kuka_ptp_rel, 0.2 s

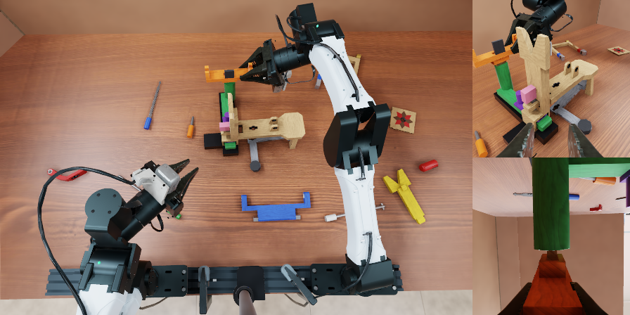R joints 11 156 148 -69 -67 106, 506 5 137, -9 92 -38, -100 -8 4, 28. L joints -5 29 11 4 39 11, 232 127 199, 71 -68 -20, -69 -72 -2, 25. Camera 62 30 787, 31 0 -95, -1 -100 0

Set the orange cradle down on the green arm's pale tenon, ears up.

R: PTP_REL {A1 0.01, A2 -0.30, A3 -1.53, A4 1.19, A5 -0.01, A6 0.04}
R: GRIP(15.7)
L: GRIP(25.8)
